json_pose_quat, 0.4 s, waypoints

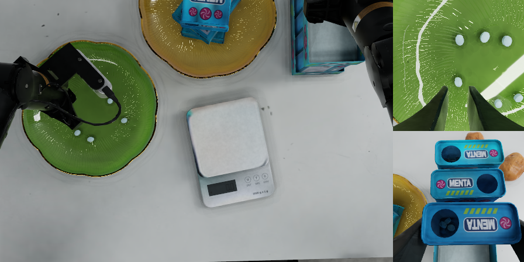R 489 -237 200, 62 -4 -78, -1 -100 4, 80. L 362 222 48, 1 -3 -100, -76 -65 1, 19. Camera 288 -29 805, 0 2 -100, -4 -100 -2
{"right": {"position": [0.489, -0.237, 0.200], "rotation": [0.020, 0.944, 0.003, 0.328], "gripper": 0.080}, "left": {"position": [0.362, 0.222, 0.048], "rotation": [0.011, 0.909, -0.417, 0.008], "gripper": 0.019}}

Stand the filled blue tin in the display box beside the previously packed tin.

{"right": {"position": [0.492, -0.236, 0.190], "rotation": [0.018, 0.941, 0.001, 0.338], "gripper": 0.073}, "left": {"rotation": [0.012, 0.909, -0.416, 0.008], "gripper": 0.020}}
